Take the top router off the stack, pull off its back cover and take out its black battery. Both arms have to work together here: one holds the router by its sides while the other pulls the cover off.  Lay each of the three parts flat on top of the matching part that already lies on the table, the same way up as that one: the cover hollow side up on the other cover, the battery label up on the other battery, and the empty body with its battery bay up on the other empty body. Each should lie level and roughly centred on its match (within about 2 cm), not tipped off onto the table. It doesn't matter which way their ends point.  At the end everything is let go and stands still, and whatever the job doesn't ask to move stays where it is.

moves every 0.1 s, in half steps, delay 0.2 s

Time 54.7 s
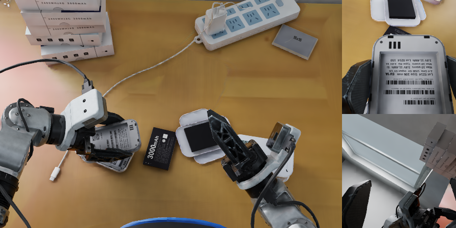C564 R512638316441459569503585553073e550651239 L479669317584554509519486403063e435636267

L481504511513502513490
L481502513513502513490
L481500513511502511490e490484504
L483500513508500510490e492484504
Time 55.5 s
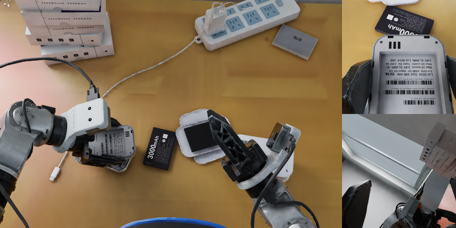C564 R512638316441459569503585553073e550651239 L476673316577564506513495401063e433634268

L491504512506496502490
L489506511504496502490
L487506511504496502490
L487506511504496504490
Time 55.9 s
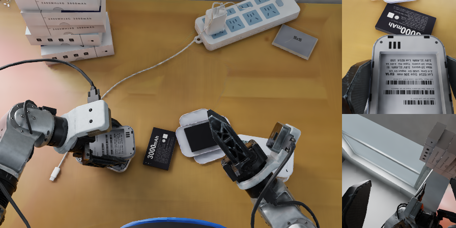C564 R512638316441459569503585553073e550651239 L476674316576564507512496401063e434635268

L489504511504496502490
L489500511504496502490
L489496513504496500490
L489494511504496500490
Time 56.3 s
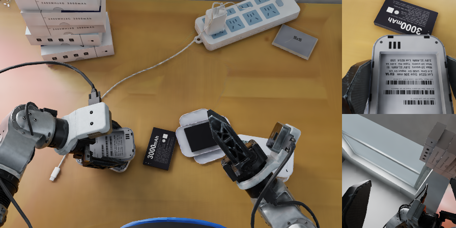C564 R512638316441459569503585553073e550651239 L476676316576565507512497401063e434635268

L489494513504494500490
L491492512504496500490
L493494510
L494496506
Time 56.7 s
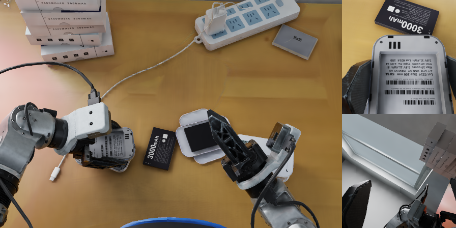C564 R512638316441459569503585553073e550651239 L475676317576565507512497401063e434635268

L498494504
L498496504
hold
hold
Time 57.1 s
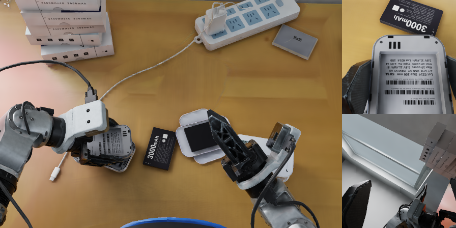C564 R512638316441459569503585553073e550651239 L474676318576565509514498401063e434635268

hold
hold
L502506500
L502512500
L502516498
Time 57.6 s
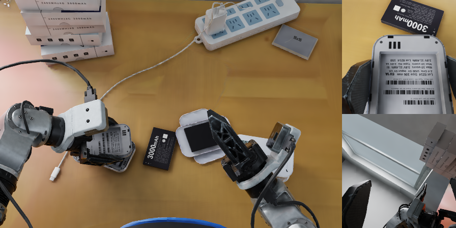C564 R512638316441459569503585553073e550651239 L474676318576565509514498401063e434635268

L500518498498500502490
L500520498
L500518496
L502510498
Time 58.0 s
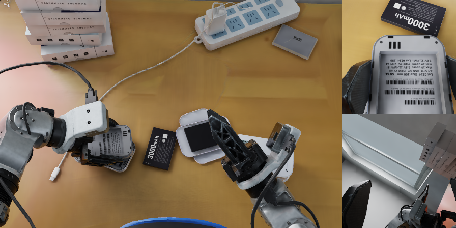C564 R512638316441459569503585553073e550651239 L474677318576565509514498401063e435636268

L502506498
L502506498
L502504498
L502504498
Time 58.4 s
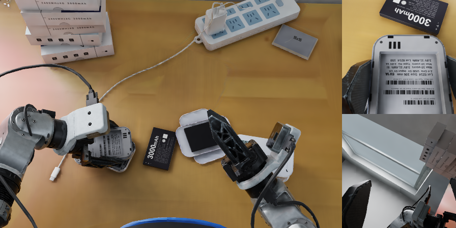C564 R512638316441459569503585553073e550651239 L474679318575565509514498401063e436636269

hold
hold
hold
hold
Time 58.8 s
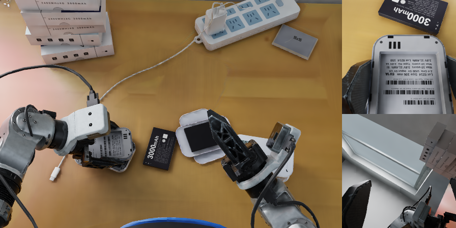C564 R512638316441459569503585553073e550651239 L474679318575565509514498401063e436636269

L500500500500500500514
L500500500500500500509
L500500500500500500506
hold
hold
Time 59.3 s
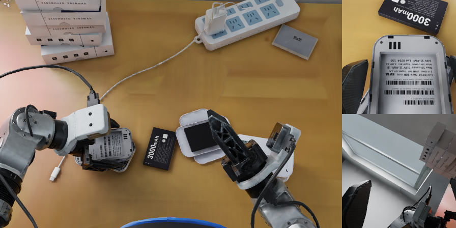C564 R512638316441459569503585553073e550651239 L474679318575565509514498401072e436636269

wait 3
R504498500 L500488500
R508498500 L500476500
R512496499 L502466500
R514496499 L502462502
R512494499 L502468502
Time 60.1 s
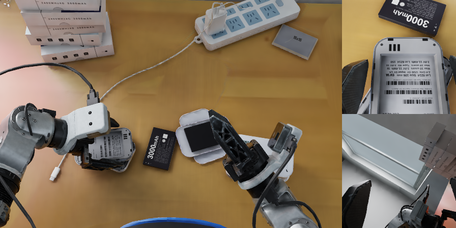C564 R512638316441460570503585552073e551651239 L474677318575566509513498401072e435636268

R510494500 L512476505500496498500
R508496500 L522486507
R510496500 L529488511500494500500
R510496498 L532490508
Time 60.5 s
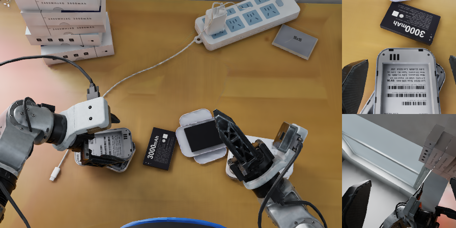C564 R514638316441460570503585552073e552651239 L476673318575566509514498401072e434634268

R510496500 L532494506498496500500
R510496500 L532494506498496500500
R508494500 L532494508500496502500
R506496500 L522496505
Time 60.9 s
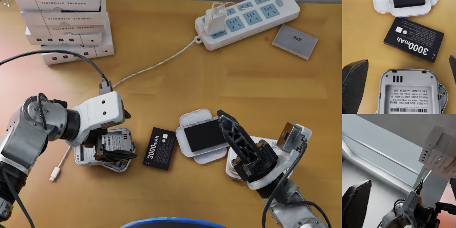C564 R516638316441460570503585552073e553651239 L481672320575566511516498401072e435634270

R506496500 L522496505500496502500
R508496500 L524496507
R510496500 L530494508500496500500
R512496499 L530496508
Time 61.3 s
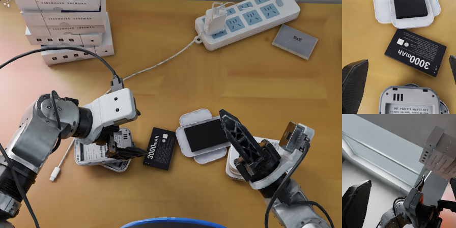C564 R516638316441459569503585552073e553650239 L486671321574566512518498402072e437635271

R510496500 L530496508500496502500
R510496500 L532496508500496502500
R510496500 L530496508500494502500
R510498500 L522498505
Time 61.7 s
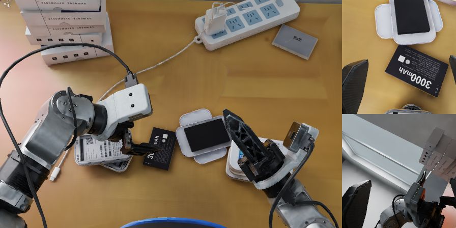C564 R518637316440459569503585552073e554650239 L492670322574566514520497402072e440635273

R510498500 L522498507
R510498500 L526496507500496502500
R510498502 L532494508
R512498501 L530496508
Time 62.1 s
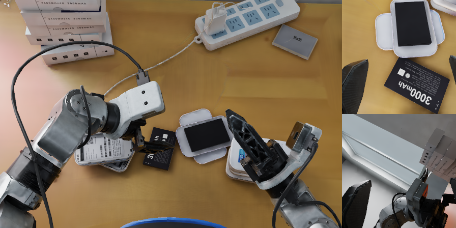C564 R519637316440459569503585553073e555650239 L497670323574566515522497403072e442636275

R512498501 L532496508500496502500
R512498501 L529498511500494502500
R512498501 L529498511500494502500
R510498502 L522498509
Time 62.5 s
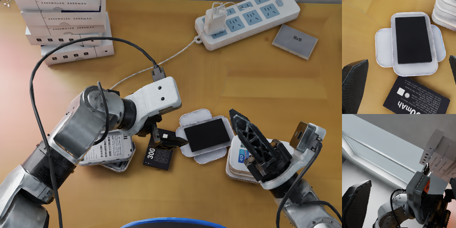C564 R520637316440459569503585552073e556649239 L503669325573566516524497403072e446636277

R510498502 L520498507
R510498500 L520498507500496502500
R512498499 L522496507
R512498499 L520498507
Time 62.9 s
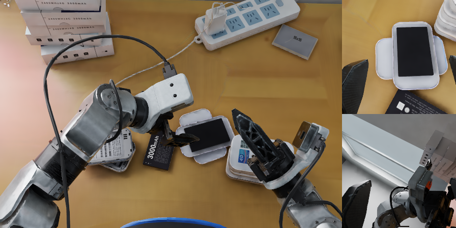C564 R521637316440459569503585552073e556649239 L507668326572567518526497404072e450636279

R512496501 L518498507502496502500
R510498502 L518498505
R510498502 L516496505
R510498502 L516494505
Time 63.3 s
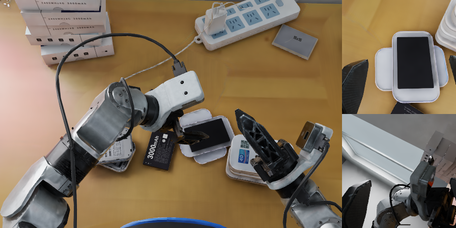C564 R522637316440459569503585552072e557649239 L511668327572567519528497404072e453636280

R510498502 L514496505500498502500
R508498502 L512498503
R508498502 L506498502
R508498502 L506502502
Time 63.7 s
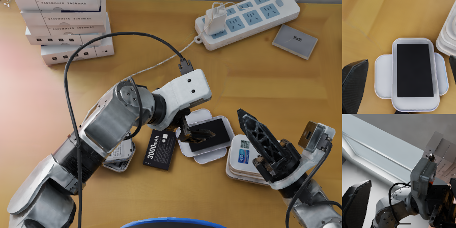C564 R523636316440459569503585552072e558648239 L513668327571567520529497404072e455636281

R510498502e494504498 L506504504
R510498502e494504498 L508506504
R510500500 L508504504
R510500500 L510504503
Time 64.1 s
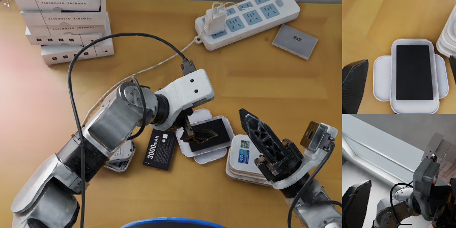C564 R524636316441459569502585552072e558648239 L514669328571568520530497405072e456636281

R510500500 L510504503
R508500502 L510506503502500502500
R508498502 L510504503
R510498502 L510506503
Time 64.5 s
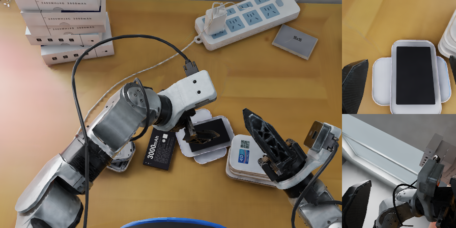C564 R525636316440459569503585552072e557649238 L515670328571568520530497405072e457636281

R508498500 L508502502
R506498500 L506500502
R504498500 L504496502
L504496500
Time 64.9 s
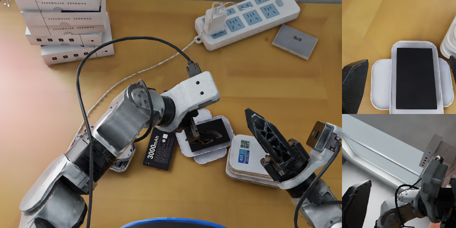C564 R526636316440459569503585552072e558648238 L516671328570568521531497405072e458636282

L504496500
L504496500
hold
hold
